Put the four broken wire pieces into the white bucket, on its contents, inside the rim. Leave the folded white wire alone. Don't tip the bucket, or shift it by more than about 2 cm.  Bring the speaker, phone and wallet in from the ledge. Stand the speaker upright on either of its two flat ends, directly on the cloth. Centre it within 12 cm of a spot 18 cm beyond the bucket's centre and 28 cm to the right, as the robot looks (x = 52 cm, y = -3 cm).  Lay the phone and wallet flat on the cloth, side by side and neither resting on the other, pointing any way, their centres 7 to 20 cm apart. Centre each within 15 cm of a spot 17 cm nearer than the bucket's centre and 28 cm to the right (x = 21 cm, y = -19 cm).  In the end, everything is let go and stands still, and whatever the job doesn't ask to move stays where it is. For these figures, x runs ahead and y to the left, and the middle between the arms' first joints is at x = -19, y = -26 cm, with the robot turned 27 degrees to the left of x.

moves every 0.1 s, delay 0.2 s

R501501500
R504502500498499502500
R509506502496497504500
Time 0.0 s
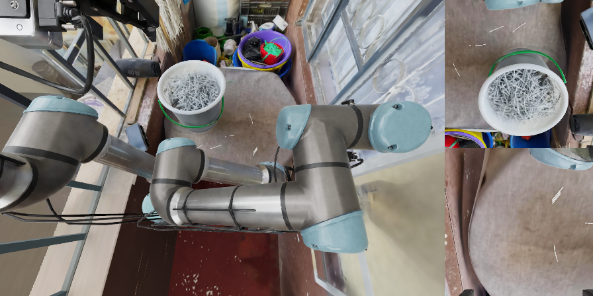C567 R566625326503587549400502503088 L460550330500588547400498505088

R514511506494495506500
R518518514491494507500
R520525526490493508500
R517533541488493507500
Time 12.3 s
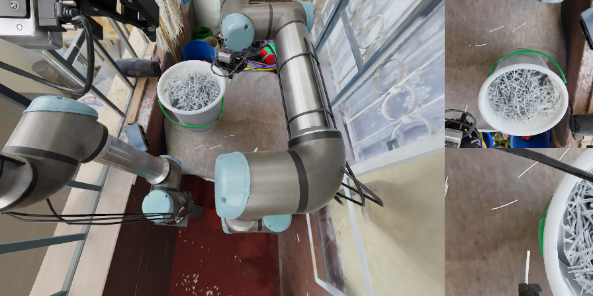C567 R506639394500600502406500533003 L460550330500588547400498505088

hold
hold
R486506505
R452522515500502501498
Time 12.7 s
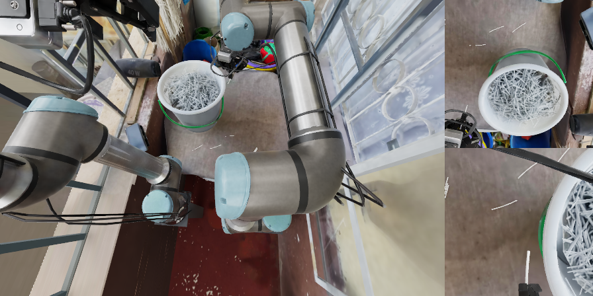C567 R506639394500600502406500533003 L460550330500588547400498505088

R405545525499503501498
R412543523
R379559521498503501498
R406547513
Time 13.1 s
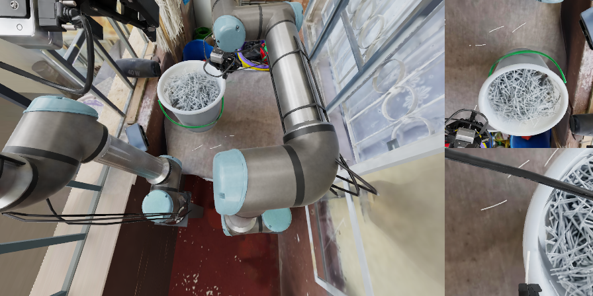C567 R496643397500600502406500534003 L460550330500588547400498505088

R391555507
R403550502499502500498
R426539500
R451527499
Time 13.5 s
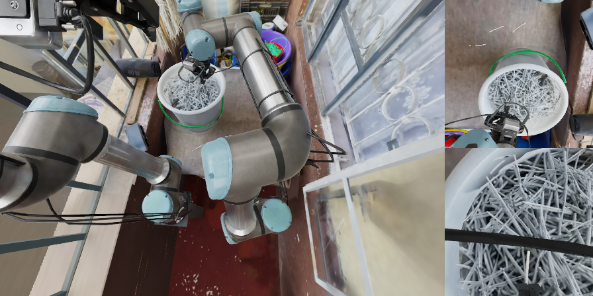C567 R474653401500600501407500536003 L460550330500588547400498505088

R473516499
R486509499
R494504500
hold
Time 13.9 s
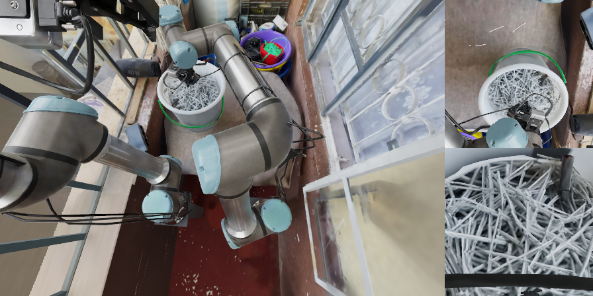C567 R456662400500600500407500537003 L460550330500588547400498505088

R504498501
R506497501
R507497501
R507497501
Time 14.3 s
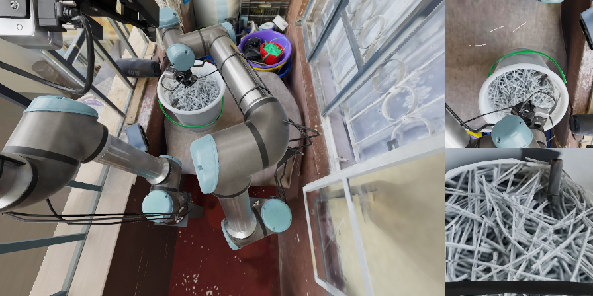C567 R454664400500600500407500537003 L460550330500588547400498505088

R506497500
R504498499
R502499499
hold
hold
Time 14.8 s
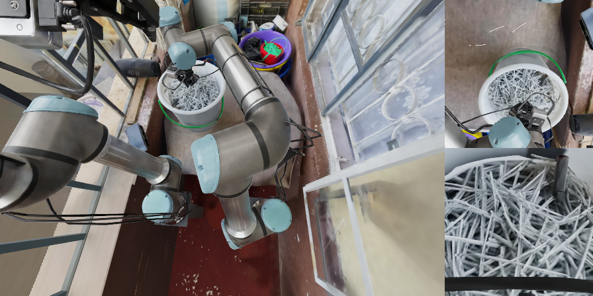C567 R456663401500600500407500537003 L460550330500588547400498505088

hold
R498501500
R498501500
R498501500
R498501500
R498501500
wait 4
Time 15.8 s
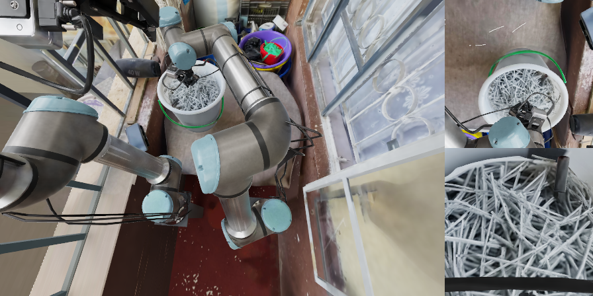C567 R456663400500600500407500537003 L460550330500588547400498505088

R501499500500500500514
R501498500500500500512
R501498500500500500512
R501498500500500500512
hold
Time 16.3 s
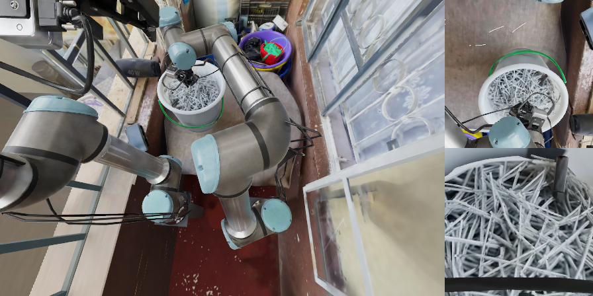C567 R456663400500600500407500537009 L460550330500588547400498505088

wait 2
R502496494500501500500
R505487477499504499500
R511474452499509499500
R519462421498515499500
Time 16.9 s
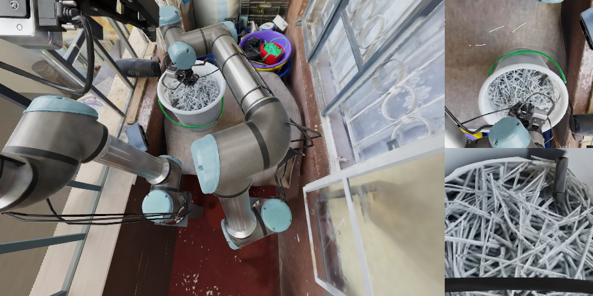C567 R456662400500600500407500537015 L460550330500588547400498505088

R527453391497520498500
R524461407498517499500
R530462389497521498500
R537466374497523498500
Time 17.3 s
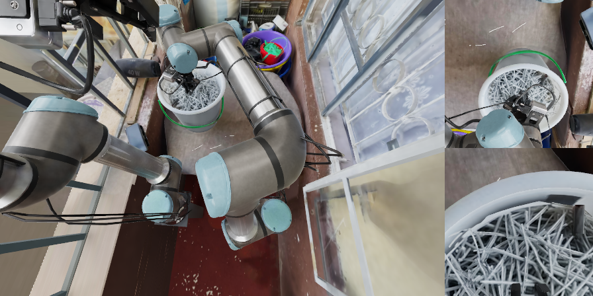C567 R460654384501600499412501547015 L460550330500588547400498505088

R530475396498519498500
R537480381497522498500
R541487374497523497500
R534493399498519498500
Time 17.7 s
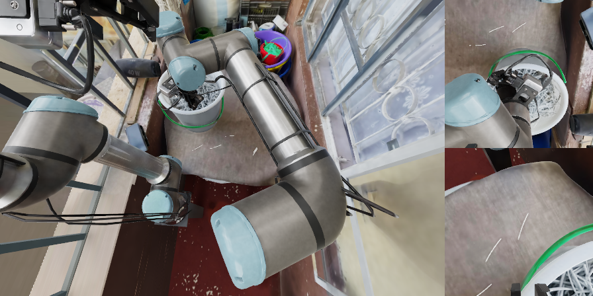C567 R468645357502600496421504561015 L460550330500588547400498505088

R537499395498519497500
R537505400498519497500
R535509407498518497500
R529510424498514498500
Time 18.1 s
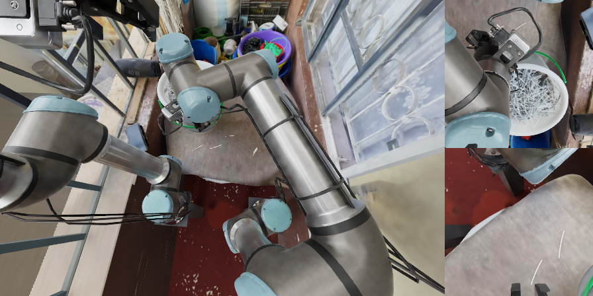C567 R477642331503600494433506574015 L460550330500588547400498505088

R520508449499510498500
R512506469499506499500
R506504484500503500500
R503503492
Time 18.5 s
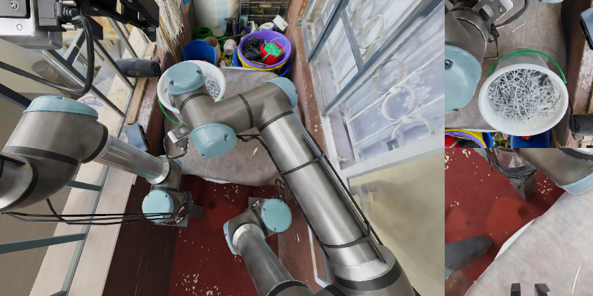C567 R484643313504600492442508581015 L460550330500588547400498505088

R501502496
R500502498
hold
hold
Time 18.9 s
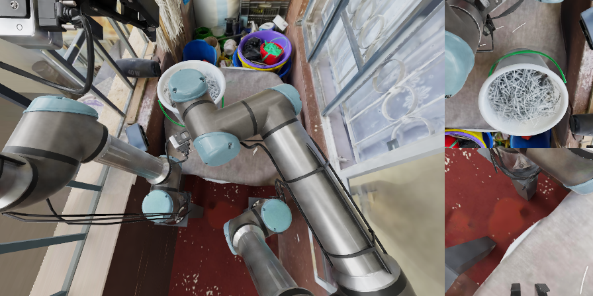C567 R486644310504600492444508583015 L460550330500588547400498505088

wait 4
R499502503
R493510512
R485523526
R475539540501500500500
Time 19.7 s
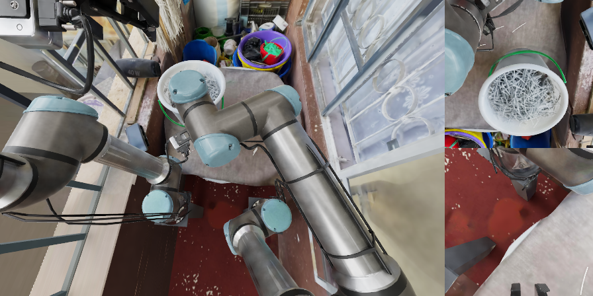C567 R486645309503600492444508583015 L460550330500588547400498505088

R466556553502501500500
R459573562
R454589567503501501500
R451602567503501501500
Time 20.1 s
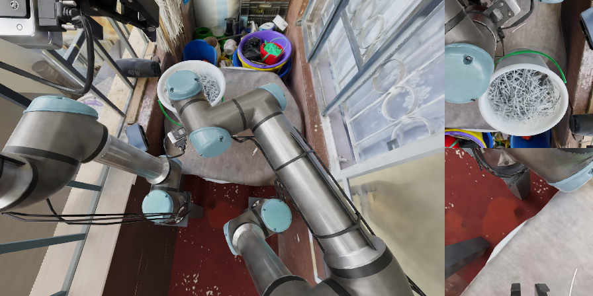C567 R480653318503600493444508583015 L460550330500588547400498505088

R463582550
R463589545503500501500
R465595539503500501500
R465604536503501501500
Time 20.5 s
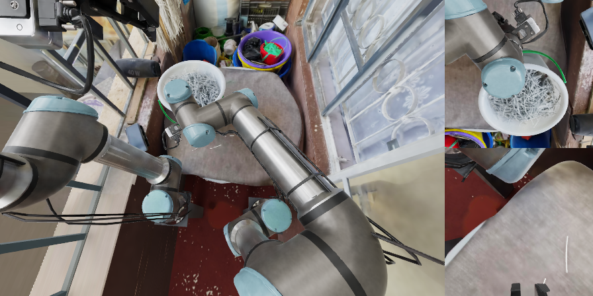C567 R469674333502600495445505583015 L460550330500588547400498505088

R467609530503501501500
R472606523503501501500
R477595516
R483579509
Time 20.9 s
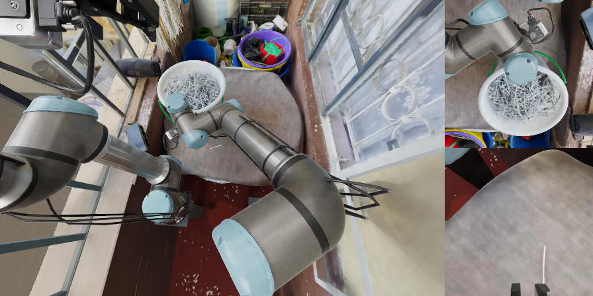C567 R460698342501600498445503584015 L460550330500588547400498505088

R488559505501500501500
R493538502
R496522501
R498511501
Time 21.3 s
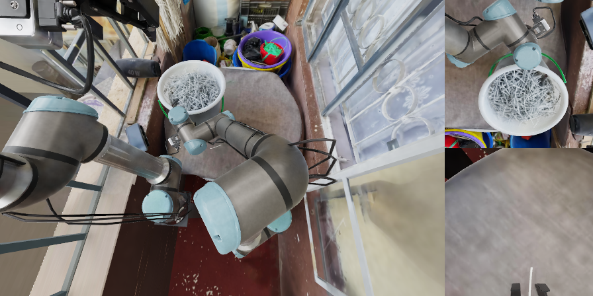C567 R455718345501600499446501584015 L460550330500588547400498505088

R499506500
R500503500
hold
hold
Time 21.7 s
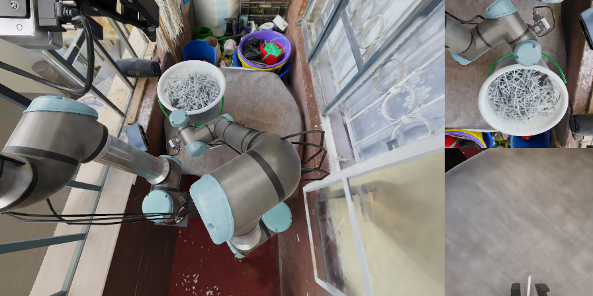C567 R455722345500600500446500584015 L460550330500588547400498505088

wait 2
R501501501
R502502502500501500500
R503504502
R503505503500502500500
R503505503
R503505503500502500500
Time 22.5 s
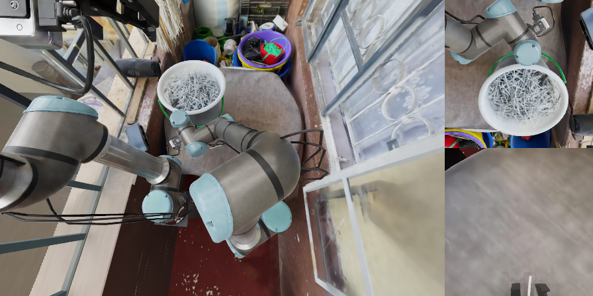C567 R455723345500600499446501584015 L460550330500588547400498505088

R502504503
R502504503500502500500
R502504502
R502503502
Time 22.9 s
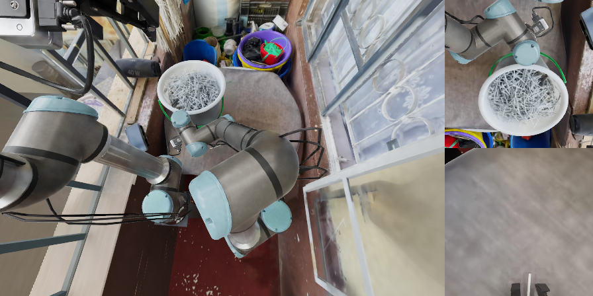C567 R456724346500600499447501585015 L460550330500588547400498505088

R502503501
R501503501
R501503501
R501503501
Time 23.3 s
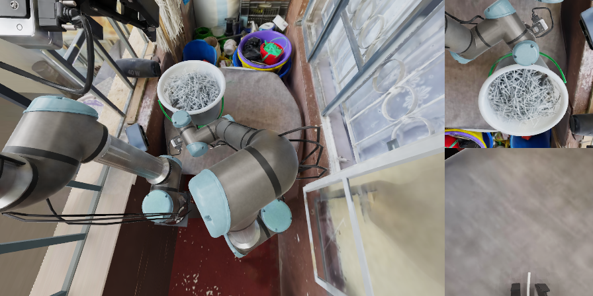C567 R456725346500600499448501585015 L460550330500588547400498505088

R501503501
R501503501500501500500
R501503501
R500504501
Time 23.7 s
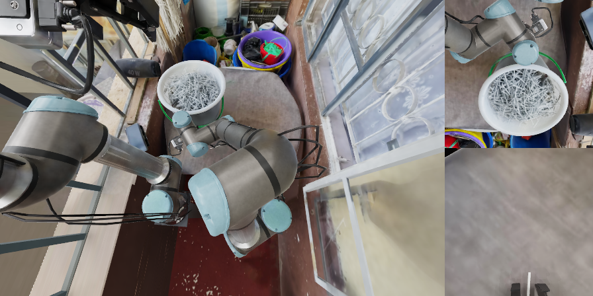C567 R456725346500600499448501585015 L460550330500588547400498505088

R500503501
R500503501
hold
hold
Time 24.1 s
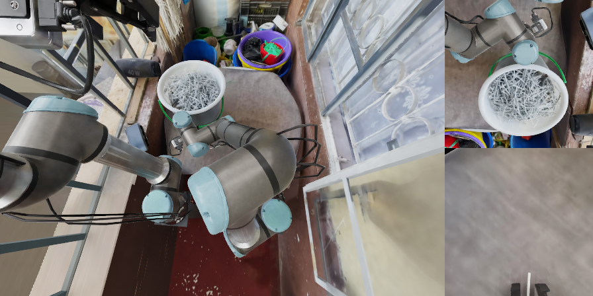C567 R456726346500600499448501586015 L460550330500588547400498505088

hold
hold
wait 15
R501502500500500500486
R501501500500500500486
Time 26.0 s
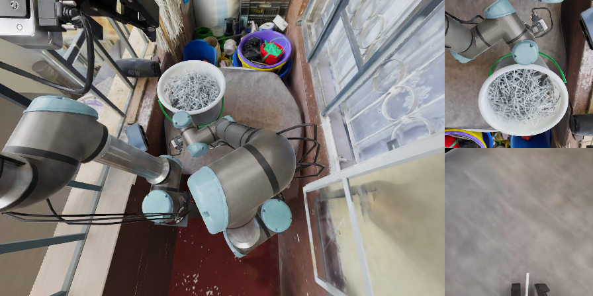C567 R456726347500600500448500586014 L460550330500588547400498505088

R501502500500500500486
hold
hold
R501498499
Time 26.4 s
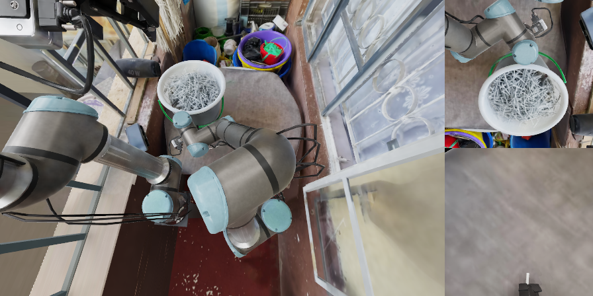C567 R456726347500600500448500586002 L460550330500588547400498505088

R501498499
R501498499
R501498499
hold
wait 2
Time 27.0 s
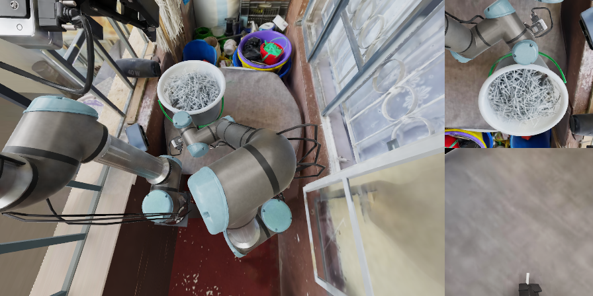C567 R456726346500600500448500586002 L460550330500588547400498505088

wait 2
R500494500
R501477499501500500498
R501452497502500501498
R503422493503501502498
R507394484504501502498
R514371472505501503498
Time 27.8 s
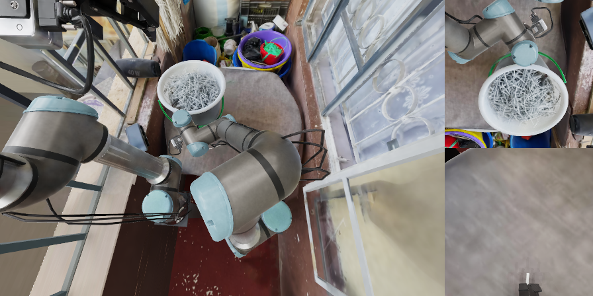C567 R457721346500600500448500586002 L460550330500588547400498505088

R512395475504500502498
R519386463505500503498
R526383451505500503498
R522407458504500502498
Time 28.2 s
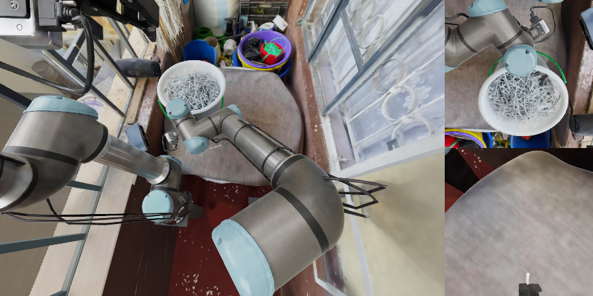C567 R459695341498600504449496586002 L460550330500588547400498505088

R529402447504500503498
R534405440504500503498
R538408434504500503498
R537418435504500503498
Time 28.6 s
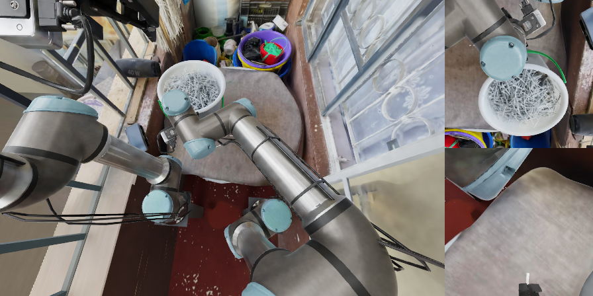C567 R465670331495600507449492586002 L460550330500588547400498505088

R531438446503500502498
R521460463
R512477478
R506488488
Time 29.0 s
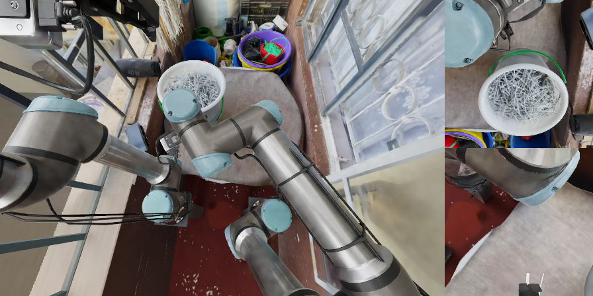C567 R474650316493599510449488585002 L460550330500588547400498505088

R502494495
R501497498
R500498499
hold
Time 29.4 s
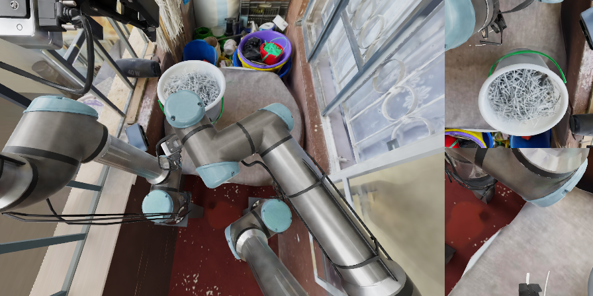C567 R476646312493599511450487585002 L460550330500588547400498505088

hold
R497498505
R492495520500501499498
R485491544499502499498
R478490572498503498498
R472491601497503497498
R468498627495504497498
